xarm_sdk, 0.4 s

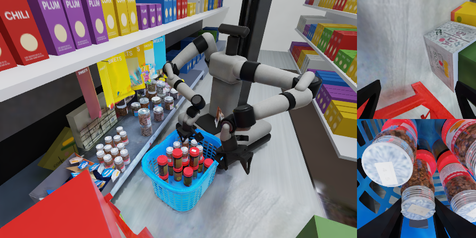R 309 39 70, 2 -14 -99, 98 19 0, 34. L 341 422 210, -5 47 -88, -22 86 47, 89. Camera 781 687 761, -45 -69 -56, -84 55 0
right.set_servo_cartesian([309.5, 39.4, 69.7, -179.8, 8.4, 100.7])
right.set_gripper_position(321)
left.set_servo_cartesian([340.6, 421.6, 210.3, 152.0, 3.4, -167.3])
left.set_gripper_position(843)

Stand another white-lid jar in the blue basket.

right.set_servo_cartesian([312.5, 40.0, 72.0, -180.3, 8.4, 100.7])
right.set_gripper_position(495)
left.set_servo_cartesian([340.8, 421.8, 210.6, 152.0, 3.4, -167.3])
